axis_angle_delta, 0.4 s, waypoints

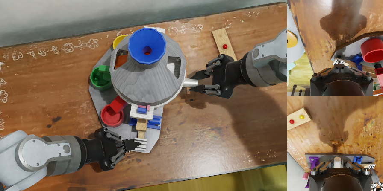R 516 -104 85, 6 55 -83, -99 11 0, 22. L 381 24 41, 16 -68 -71, 97 22 0, 0. Camera 308 -7 864, 23 2 -97, 0 -100 -2

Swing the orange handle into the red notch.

right position: 3.4 0.2 0.0; rotation: -0.39 -0.04 0.92 13.9; gripper: 2.2
left position: -0.2 0.2 -0.5; rotation: 0.74 0.66 0.12 0.8
